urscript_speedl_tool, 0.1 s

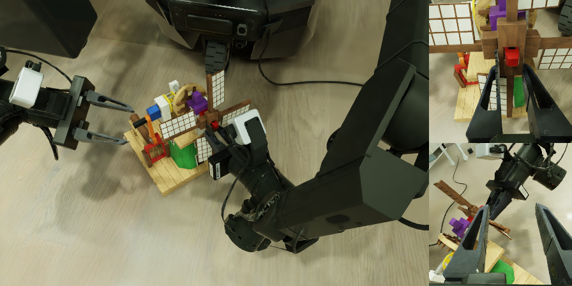R -139 361 288, 98 8 -21, -22 40 -89, 44. L 0 458 343, -55 19 81, 83 8 55, 20. Camera 642, 0 82 58, 100 0 0

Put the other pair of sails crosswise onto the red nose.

speedl(in_tool([0.000, 0.000, 0.000, 0.00, 0.00, 0.00]), a=5) # right
rq_move(140) # right
speedl(in_tool([0.005, 0.000, 0.011, 0.00, 0.00, 0.00]), a=5) # left
rq_move(255) # left
